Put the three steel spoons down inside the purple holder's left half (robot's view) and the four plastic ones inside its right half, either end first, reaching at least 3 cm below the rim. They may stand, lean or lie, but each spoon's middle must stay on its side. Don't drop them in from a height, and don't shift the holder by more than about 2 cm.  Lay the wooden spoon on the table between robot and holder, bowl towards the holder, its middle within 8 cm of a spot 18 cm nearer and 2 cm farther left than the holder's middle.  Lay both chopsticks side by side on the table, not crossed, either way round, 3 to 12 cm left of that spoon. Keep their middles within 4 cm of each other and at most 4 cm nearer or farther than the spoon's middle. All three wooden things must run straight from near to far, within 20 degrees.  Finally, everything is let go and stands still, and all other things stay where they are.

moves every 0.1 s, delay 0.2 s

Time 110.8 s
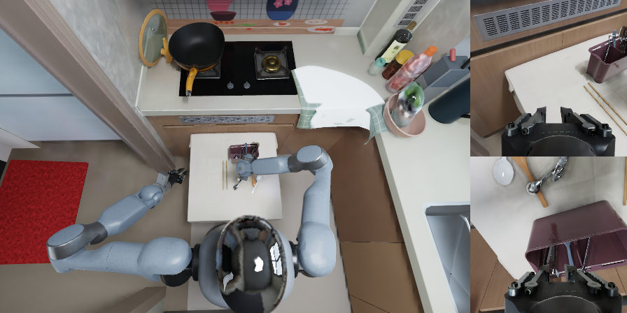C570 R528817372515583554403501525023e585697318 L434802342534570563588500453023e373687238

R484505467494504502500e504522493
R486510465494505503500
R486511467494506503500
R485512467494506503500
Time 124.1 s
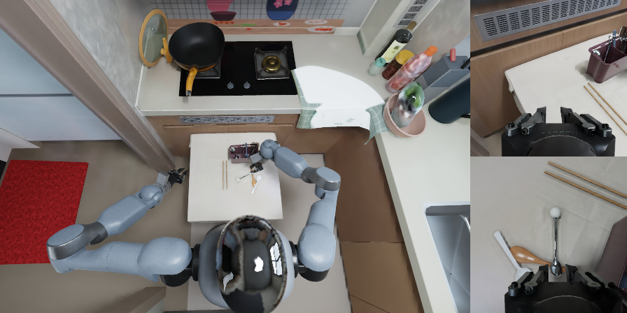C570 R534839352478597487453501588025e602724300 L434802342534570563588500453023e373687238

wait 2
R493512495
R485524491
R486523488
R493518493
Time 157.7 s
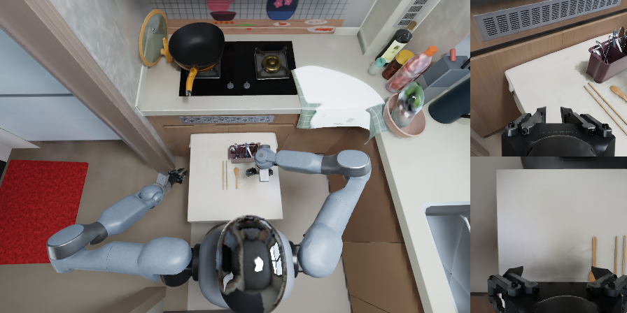C570 R538803333500600498400500497102e613684307 L434802342534570563588500453023e373687238

hold
hold
hold
hold
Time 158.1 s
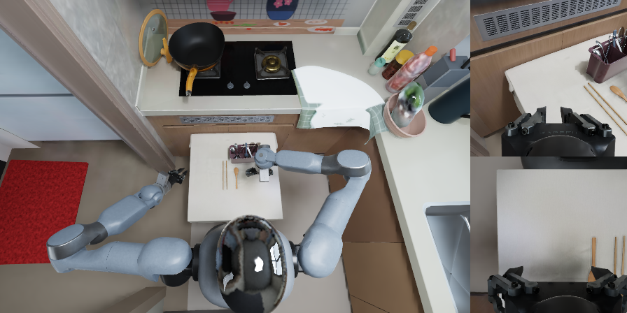C570 R538802333500600498400500497102e613684307 L434802342534570563588500453023e373687238

hold
hold
hold
hold
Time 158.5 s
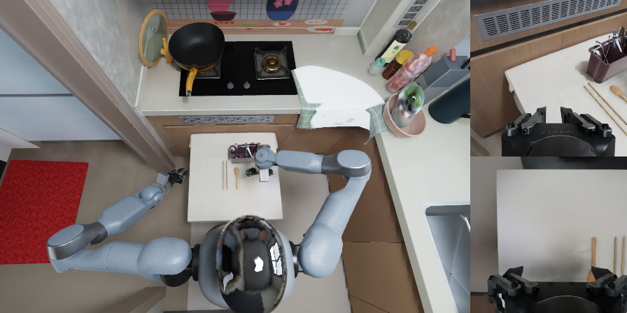C570 R538802332500600498400500496102e613684307 L434802342534570563588500453023e373687238

hold
hold
hold
hold
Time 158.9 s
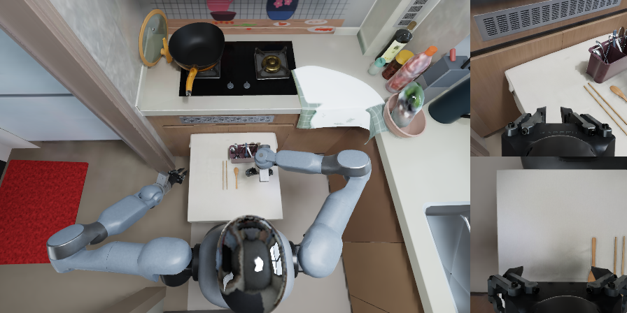C570 R538802332500600498400500496102e613684307 L434802342534570563588500453023e373687238

done
